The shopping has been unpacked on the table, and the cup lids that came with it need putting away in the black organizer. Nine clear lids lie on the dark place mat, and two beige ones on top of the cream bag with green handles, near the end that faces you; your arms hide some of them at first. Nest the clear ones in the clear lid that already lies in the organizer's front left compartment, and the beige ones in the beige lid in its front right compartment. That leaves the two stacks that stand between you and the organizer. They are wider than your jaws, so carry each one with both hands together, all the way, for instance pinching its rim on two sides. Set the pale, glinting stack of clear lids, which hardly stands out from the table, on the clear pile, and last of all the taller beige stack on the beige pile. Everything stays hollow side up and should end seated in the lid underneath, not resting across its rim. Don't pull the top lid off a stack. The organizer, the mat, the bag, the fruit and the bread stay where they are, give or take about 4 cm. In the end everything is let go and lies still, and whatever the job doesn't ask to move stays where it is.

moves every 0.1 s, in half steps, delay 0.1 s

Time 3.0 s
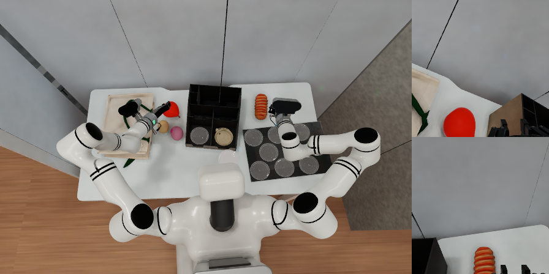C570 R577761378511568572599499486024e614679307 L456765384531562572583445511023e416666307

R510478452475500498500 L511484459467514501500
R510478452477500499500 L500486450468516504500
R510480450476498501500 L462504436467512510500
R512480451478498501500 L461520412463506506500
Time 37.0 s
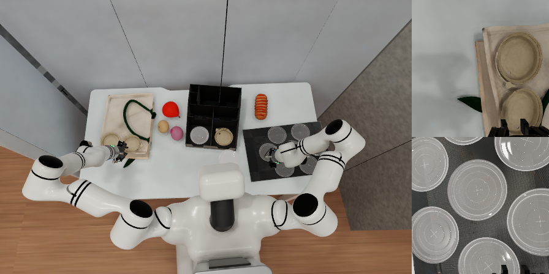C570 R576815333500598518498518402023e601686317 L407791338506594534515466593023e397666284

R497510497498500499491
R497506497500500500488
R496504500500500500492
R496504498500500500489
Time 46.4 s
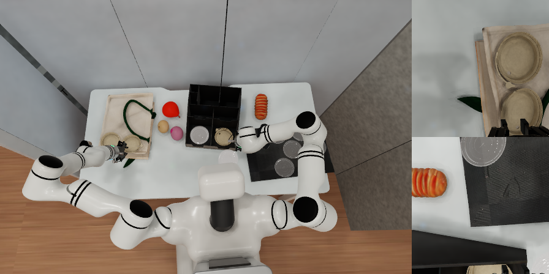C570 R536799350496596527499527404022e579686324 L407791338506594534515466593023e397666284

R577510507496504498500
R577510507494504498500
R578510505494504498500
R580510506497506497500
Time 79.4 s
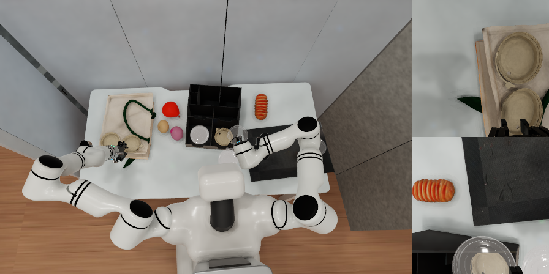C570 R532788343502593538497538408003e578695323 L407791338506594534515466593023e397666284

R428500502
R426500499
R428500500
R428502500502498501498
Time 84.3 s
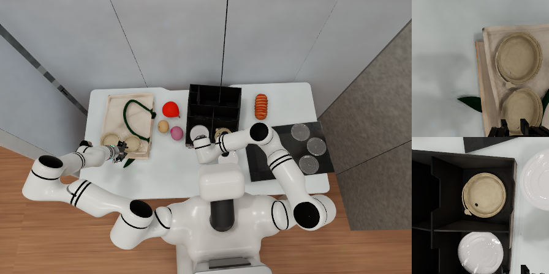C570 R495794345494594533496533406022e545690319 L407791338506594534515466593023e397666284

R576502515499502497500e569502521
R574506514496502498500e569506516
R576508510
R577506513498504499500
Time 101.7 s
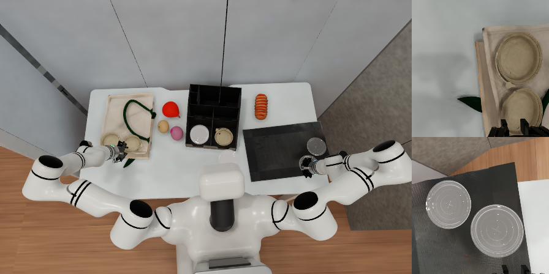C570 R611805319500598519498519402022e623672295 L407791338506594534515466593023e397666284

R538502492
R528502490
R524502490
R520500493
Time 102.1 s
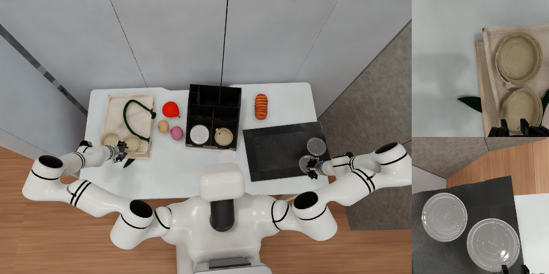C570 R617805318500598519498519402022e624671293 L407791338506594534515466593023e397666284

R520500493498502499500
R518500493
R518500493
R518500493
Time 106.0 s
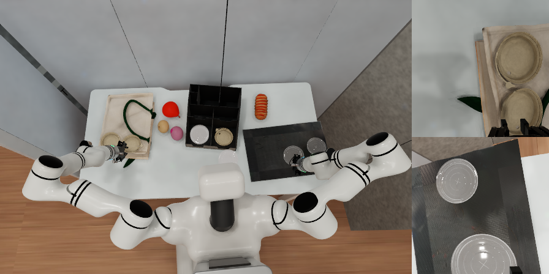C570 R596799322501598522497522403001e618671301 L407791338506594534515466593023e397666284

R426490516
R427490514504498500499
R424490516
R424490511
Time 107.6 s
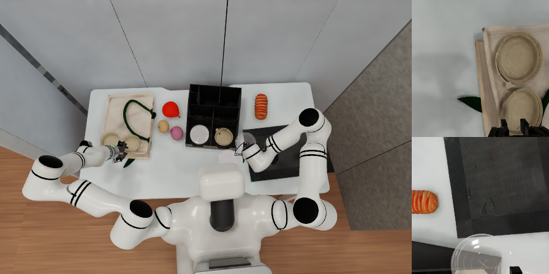C570 R540790335501595532497532405001e577680325 L407791338506594534515466593023e397666284

R427492514
R426496510503498499499
R427496513504498500500
R426498510
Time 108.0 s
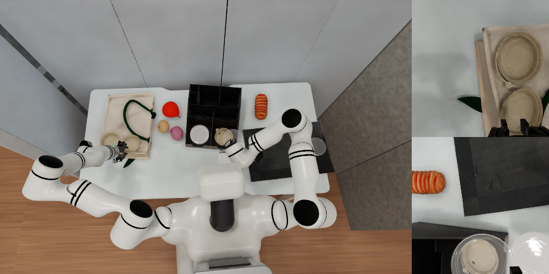C570 R524788339502594535497535406001e563681325 L407791338506594534515466593023e397666284

R428500511504498502500
R428500511
R426502510503498499500
R426502510504500500500e441526481
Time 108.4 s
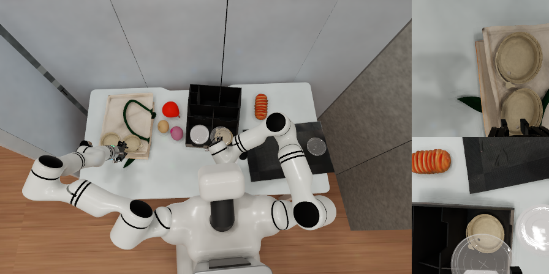C570 R512788342501593537497537407001e553683323 L407791338506594534515466593023e397666284

R430502507e446526479
R460504503
R464502502503500499500
R461502505
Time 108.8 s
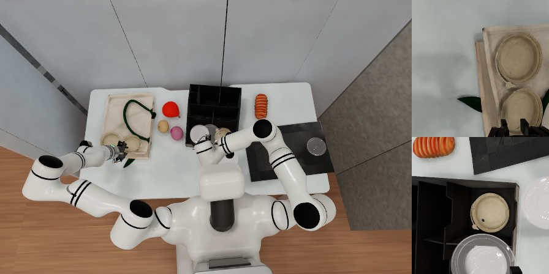C570 R501788345502592539497539408001e544687320 L407791338506594534515466593023e397666284

R458502502
R470502500
R474502500
R478502501502498501500
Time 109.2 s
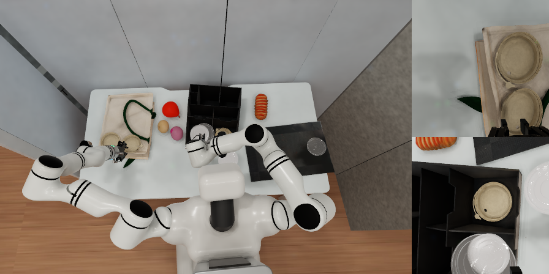C570 R494788346502592539497539408001e538688317 L407791338506594534515466593023e397666284

R478500500
R480500500
R482500501
R483502499
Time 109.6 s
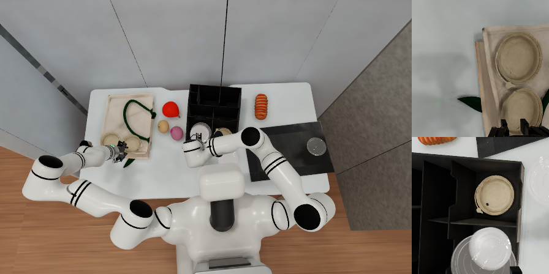C570 R491788347502592540498540408001e536689315 L407791338506594534515466593023e397666284

R486502498
R491500496e486492492
R494500498e490492493
R495496502
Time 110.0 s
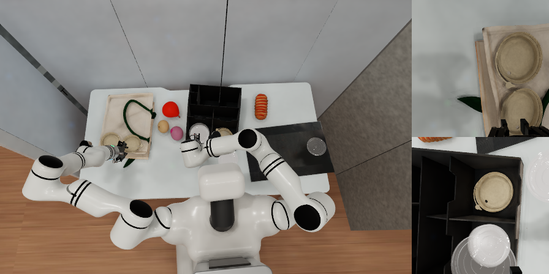C570 R489788346502592540498540408001e534689314 L407791338506594534515466593023e397666284

R497498503
hold
hold
hold
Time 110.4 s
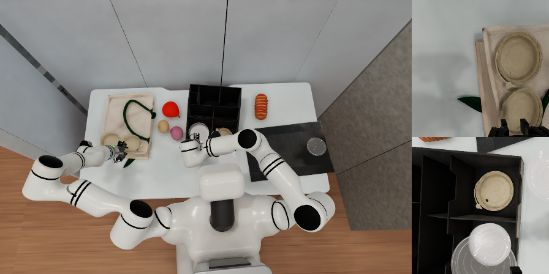C570 R489788347501592540498540408001e534689314 L407791338506594534515466593023e397666284

hold
R500518511498500504500
R500538522496500505500
R504552526493502506500
R502560525492502508500
R504560521493502506500
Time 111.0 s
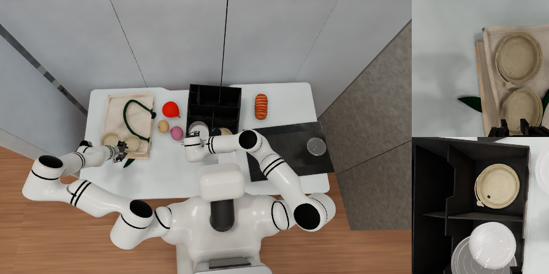C570 R488795352497593538497538407001e535693314 L407791338506594534515466593023e397666284

R503558514496502505500
R502552505
R503546499497500503500
R502534496
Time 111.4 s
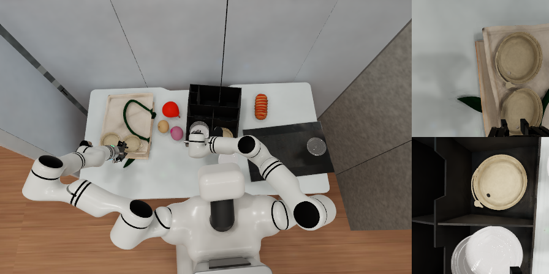C570 R488805355495593536496536407001e535701311 L407791338506594534515466593023e397666284

R502526496
R500514496498500499518
R501506494498502499518
R502502496500502500513
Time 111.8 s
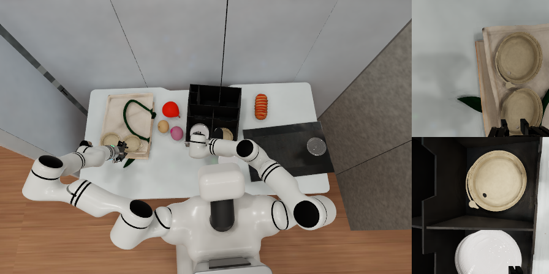C570 R489809355494594535496535406010e535704310 L407791338506594534515466593023e397666284

hold
hold
hold
hold
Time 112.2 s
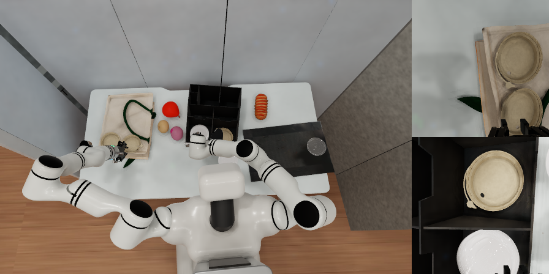C570 R488810355495594535495535406017e535704310 L407791338506594534515466593023e397666284

R501476498
R500454496
R499440487500498500506
R499438471502500501506
R515446465
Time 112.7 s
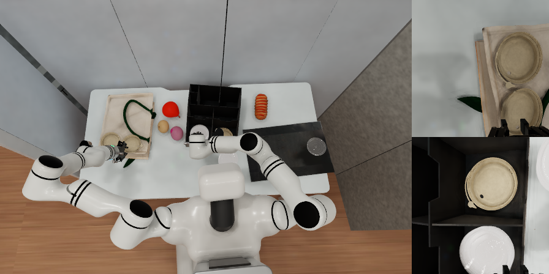C570 R489801351495594534494534406020e537698314 L407791338506594534515466593023e397666284

R531452468501496498500
R555470484e540456528
R565484495498500499500e549466527
R570496499
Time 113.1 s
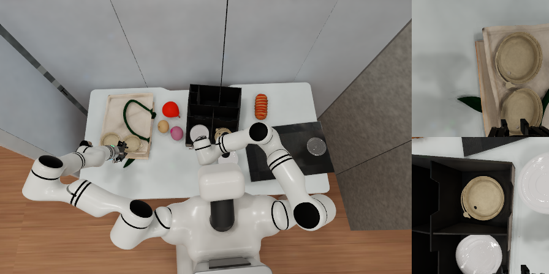C570 R496794344495594534496533406022e544689319 L407791338506594534515466593023e397666284

R571502502
R572504500498500499500
R570504499
R572504500498502499500
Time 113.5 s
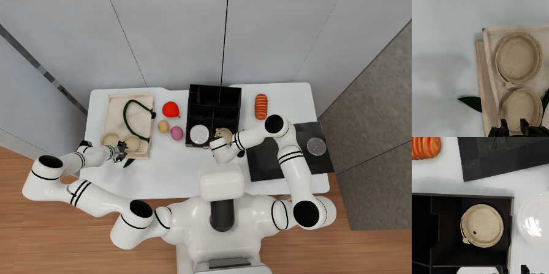C570 R511795344495594532496532405022e556686323 L407791338506594534515466593023e397666284

R572504500496502498500
R572504500
R572504500498500499500e571502502
R572506498e572502498
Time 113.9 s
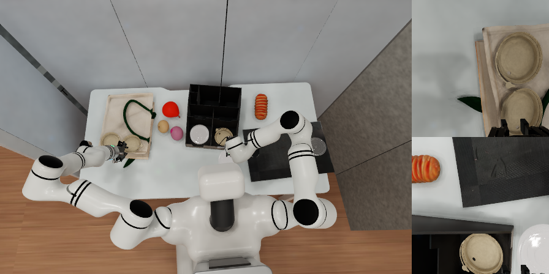C570 R525796343496595531497531405022e568684325 L407791338506594534515466593023e397666284

R574506499497502501500
R572506498496502500500
R574504501
R574504499498502499500
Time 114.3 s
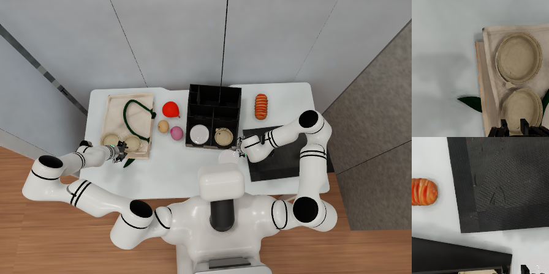C570 R540797343496596529497529404022e581683324 L407791338506594534515466593023e397666284

R573504496
R572504498498502499500
R572506498
R574504499496502498500
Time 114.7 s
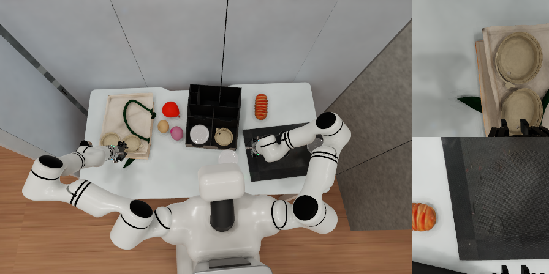C570 R554799342497596527497527404022e593681321 L407791338506594534515466593023e397666284

R573504496
R572504500e551488472
R572506498498502499500
R576506495
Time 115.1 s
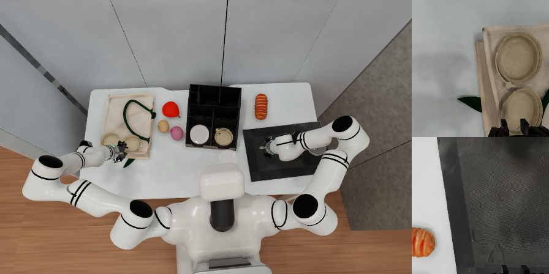C570 R569800342498597526497525403022e603678316 L407791338506594534515466593023e397666284

R574504499498502499500
R574504499
R572504500498502499500
R574504499
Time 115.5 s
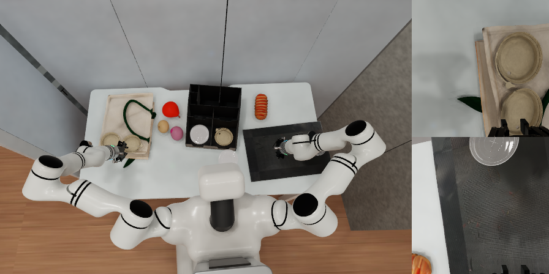C570 R584801341499597524498524403022e609675311 L407791338506594534515466593023e397666284

R572504500497504501500
R572504500496502500500
R568502503
R561500511e498488499
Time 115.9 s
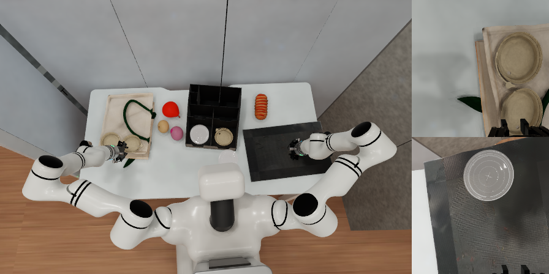C570 R600803339499598520498520402022e611671309 L407791338506594534515466593023e397666284

R564502503500502500500
R563502505
R551502513499500502500
R548504510e457518536
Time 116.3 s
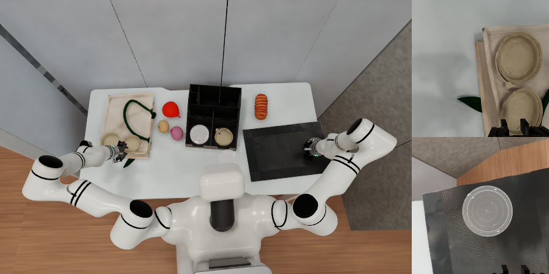C570 R616804338502598519495519402022e608670311 L407791338506594534515466593023e397666284

R532504516501492503500
R520506504
R530508495
R528506496497500501500
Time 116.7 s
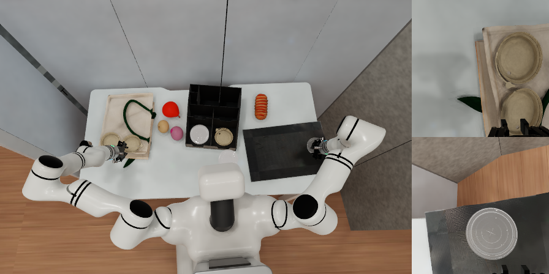C570 R625804340501598520497520402022e603673315 L407791338506594534515466593023e397666284

R531506494
R514506497
R512506497
R515504495
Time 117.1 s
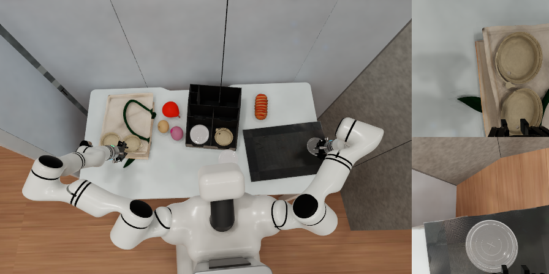C570 R630805340501598519497519402022e604676315 L407791338506594534515466593023e397666284

R512504497
R510504496
R510504496497500501500
R512504497
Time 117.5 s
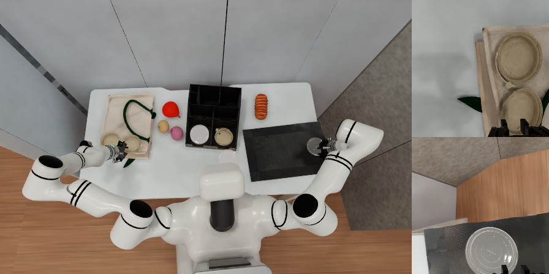C570 R633805339501598519497519402022e605677314 L407791338506594534515466593023e397666284

R505504498
R497504497
R497502497
R497502497
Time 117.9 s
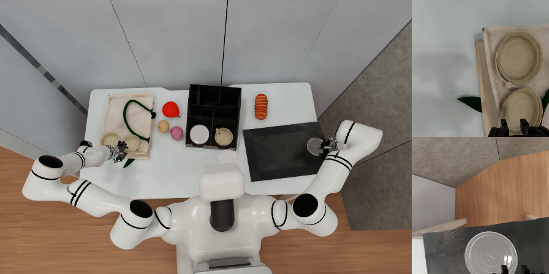C570 R635805339500598518497518402022e605679314 L407791338506594534515466593023e397666284

R497502497
R497502497
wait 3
R500518500
R500536500
R501542498
R502540496
R499532497
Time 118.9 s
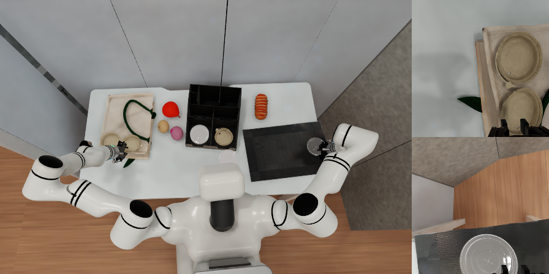C570 R635812339500598518498518402022e605685314 L407791338506594534515466593023e397666284

R496524498
R500514500500500500492
R502510501500500500492
R499506502500502500488
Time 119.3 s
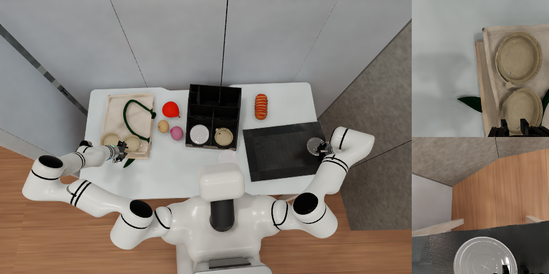C570 R635816339500598517498517402018e605689314 L407791338506594534515466593023e397666284

R500504500500500500492
R502502501501500498489
R502500501500500500493
R499476502504502500495
